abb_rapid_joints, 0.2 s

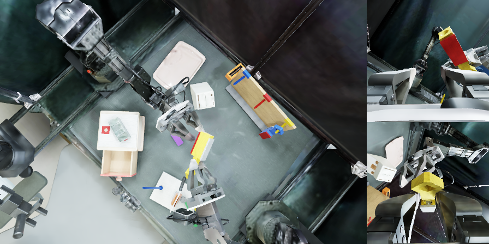R joints 29 -18 38 -88 54 -13, -26 -64 306, 43 87 -24, -34 40 85, 22. L joints 7 8 47 2 -69 -38, 40 -12 251, 6 -97 24, -81 9 58, 41. Camera -29 -15 885, 11 10 -99, 69 -72 0
T_ROB_R: MoveAbsJ [29.2,-18.1,37.9,-87.9,54.1,-12.5], vmax, fine, tool0;
T_ROB_R: g_MoveTo 21.8;
T_ROB_L: MoveAbsJ [6.6,8.1,47.4,2.5,-69.4,-37.9], vmax, fine, tool0;
T_ROB_L: g_MoveTo 41.1;

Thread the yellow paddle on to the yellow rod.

T_ROB_R: MoveAbsJ [32.7,-23.1,39.8,-80.6,53.8,-7.9], vmax, fine, tool0;
T_ROB_R: g_MoveTo 0.0;
T_ROB_L: MoveAbsJ [5.6,9.6,42.5,2.6,-56.1,-33.0], vmax, fine, tool0;
T_ROB_L: g_MoveTo 42.2;
